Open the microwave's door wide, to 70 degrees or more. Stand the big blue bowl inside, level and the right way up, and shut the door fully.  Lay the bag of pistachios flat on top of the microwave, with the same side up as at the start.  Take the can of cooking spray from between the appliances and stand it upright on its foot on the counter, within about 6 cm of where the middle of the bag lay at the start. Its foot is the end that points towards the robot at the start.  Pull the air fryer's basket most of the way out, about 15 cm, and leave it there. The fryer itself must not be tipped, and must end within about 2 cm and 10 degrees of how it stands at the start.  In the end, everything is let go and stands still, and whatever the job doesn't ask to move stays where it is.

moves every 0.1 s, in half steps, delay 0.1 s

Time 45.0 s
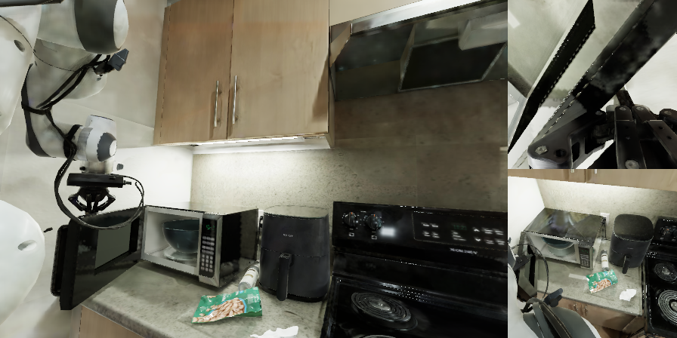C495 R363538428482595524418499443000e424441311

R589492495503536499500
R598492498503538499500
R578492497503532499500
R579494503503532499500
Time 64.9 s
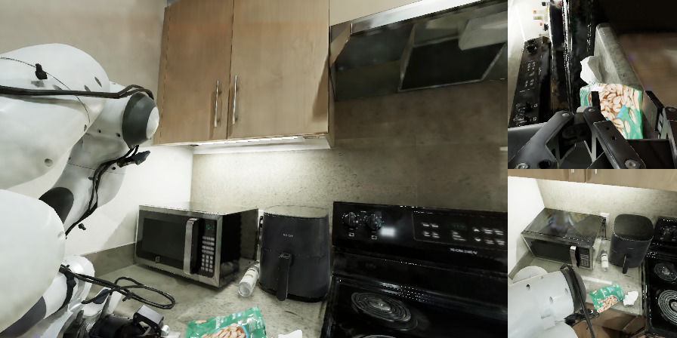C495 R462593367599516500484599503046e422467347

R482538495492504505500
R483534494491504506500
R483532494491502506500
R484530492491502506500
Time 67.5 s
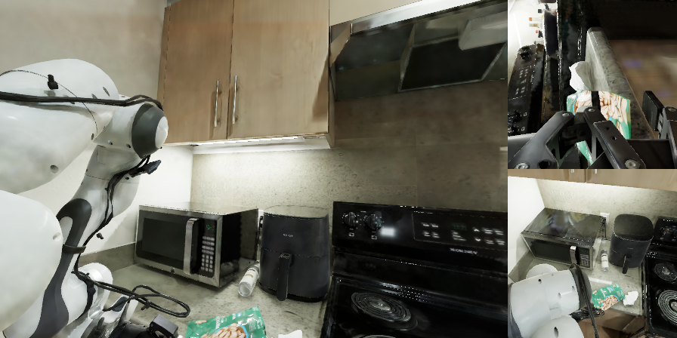C495 R470599369598517495483599500046e426471351

R506502513500492500460
R505502510500492500460
R505502510500492500467
R506500509500494500476
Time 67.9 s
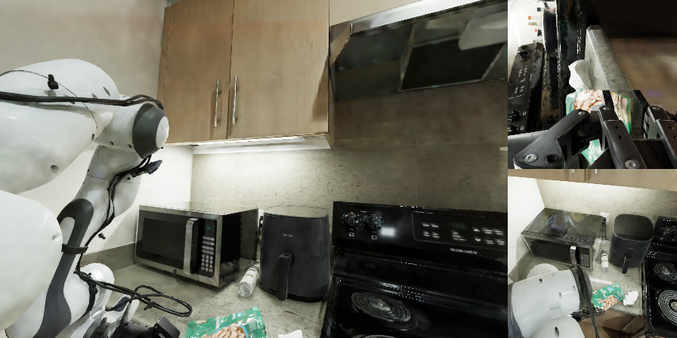C495 R471599370598517496483598500020e426471351

R504500505500496500485
R502502504500498500491
R501504503502498501492
R498504503502498501492
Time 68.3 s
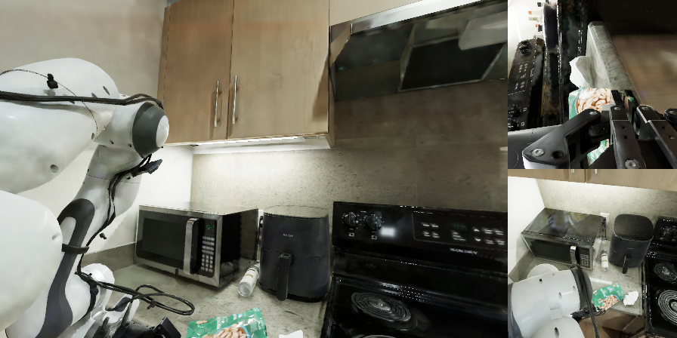C495 R472599370599517498483599500008e426471351

R498504503
R496504502
R497504501
R497504501
R497504501
R497504501
R497484501
R497464501
R497444501
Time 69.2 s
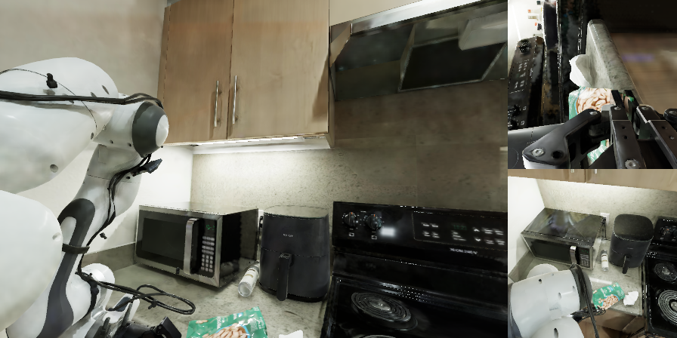C495 R472598371598517499483598500008e426470350

R498424499
R499414497
R500410493
R501426487498504496495
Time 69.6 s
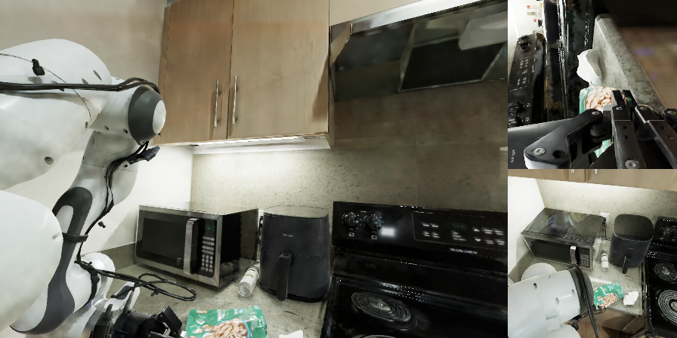C495 R471592372598519501481598501005e426464346

R505442484497506493500
R507456481497508493500
R507466481497510493496
R506470483497510493496
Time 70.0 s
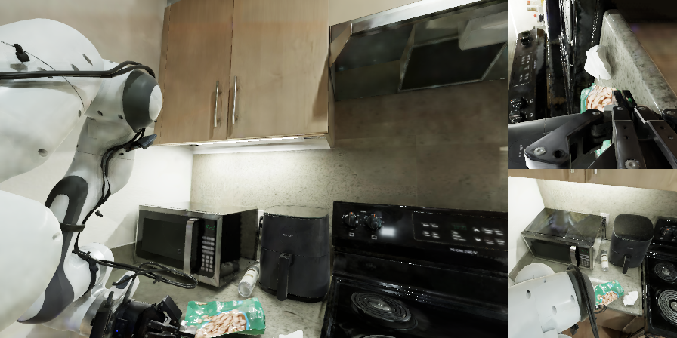C495 R471588373598520503480598501004e426460341

R506470483497510493496
R506472487497508493496
R507474493497506493496
R505482496499502494496
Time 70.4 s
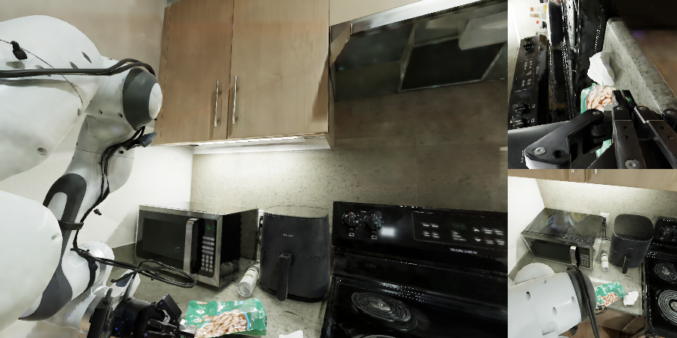C495 R471586371598520500480598500004e426459341

R503492499
hold
hold
hold
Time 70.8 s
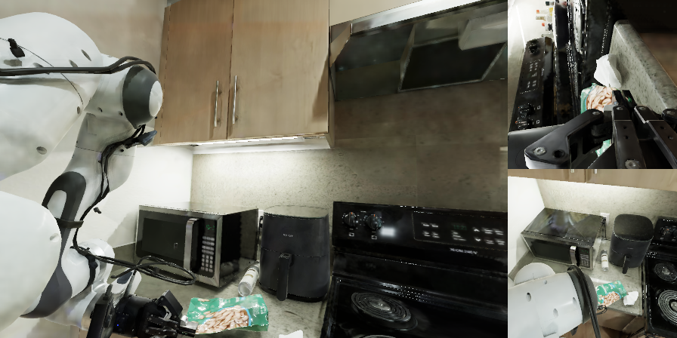C495 R471584370598517498483598500004e426458340

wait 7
R491476514500494500496
R486450526500488500496
R475408546501478498496
R470372559501470498496
R466346568501464498496
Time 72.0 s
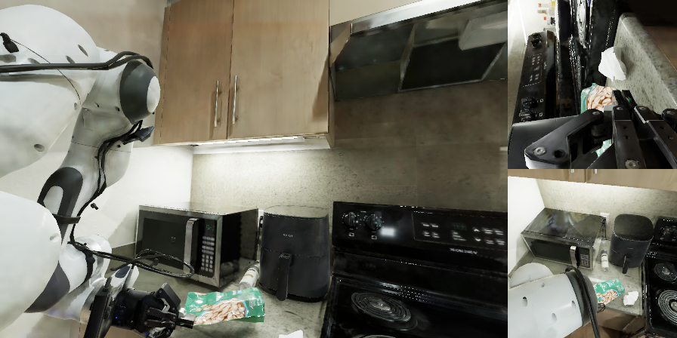C495 R469579374599517502483599499004e426455336

R464332567501462498496
R463330566501460498496
R462334564503458499496
R459340564502458501496
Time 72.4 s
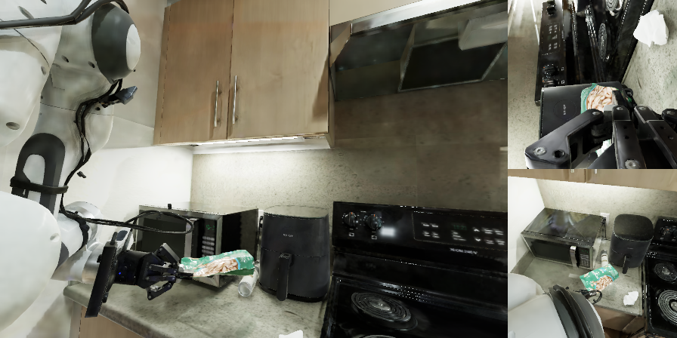C495 R464560383598515515486599497004e424445321

R460344562501456503496
R458346563499456502496
R456344565500456500496
R453354577500458500496
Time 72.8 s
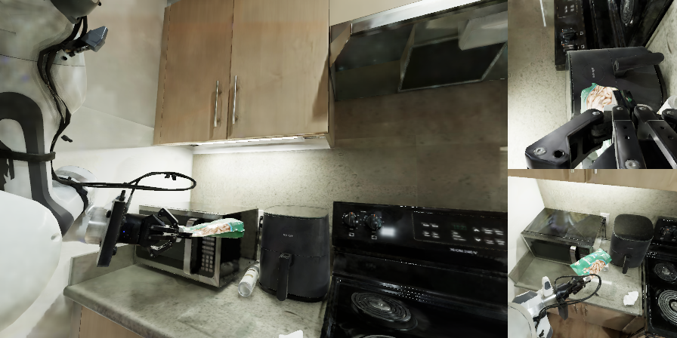C495 R458535395593514534487599495004e424437296

R450364589500460500496
R449398603502464501496
R453430608499470502496
R459456609498476503496
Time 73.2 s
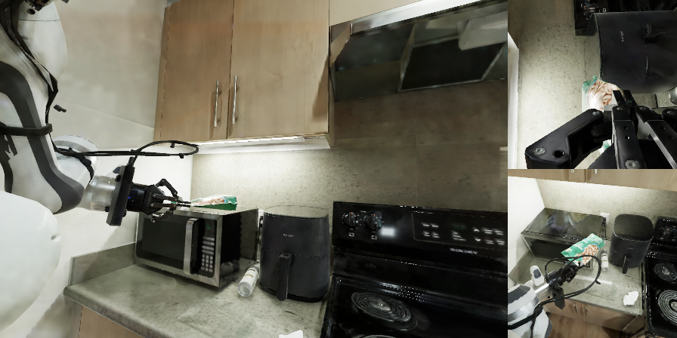C495 R452516405587513548489599494005e424436282

R471476591498482503496
R474490597497486505496
R474500609495486504496
R470502621495486504496
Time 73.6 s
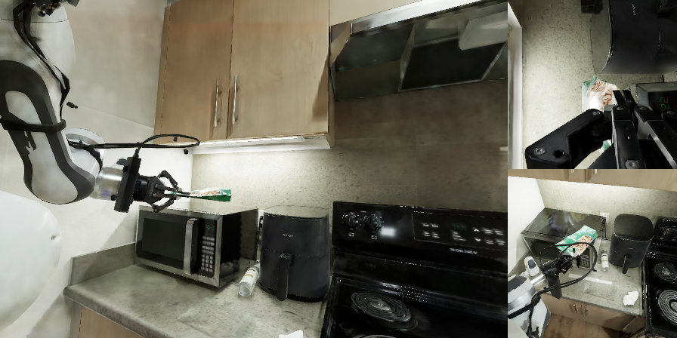C495 R449511414584513553489599493005e424436284

R475504607495488504496
R475506610497488505496
R474504616497488505496
R471502624498486503496
